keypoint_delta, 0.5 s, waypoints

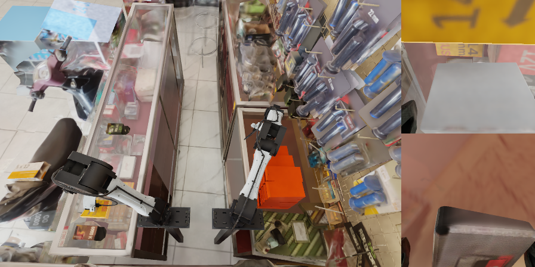R 404 1105 595, 17 97 -15, 72 -2 69, 97. L -450 1030 305, 6 97 25, -100 5 3, 85. Camera 1119, 1 86 51, 100 -2 0

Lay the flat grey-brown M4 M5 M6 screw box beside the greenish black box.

R496492503535501538462502467 L522366514479489518497506496
